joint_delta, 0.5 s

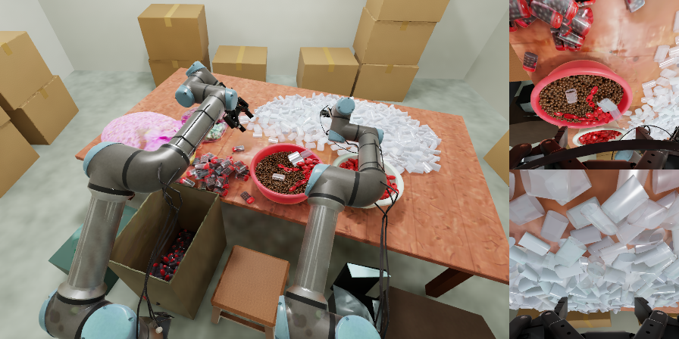R joints 74 -19 29 -146 -84 -6, 1054 -435 138, 73 -9 -68, 12 99 0, 87. L joints 73 -40 38 -92 -135 92, 779 6 275, -16 -69 -70, 95 -31 10, 88. Camera -129 -55 952, 69 3 -73, 4 -100 0

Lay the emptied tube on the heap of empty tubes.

R500497500500500500501
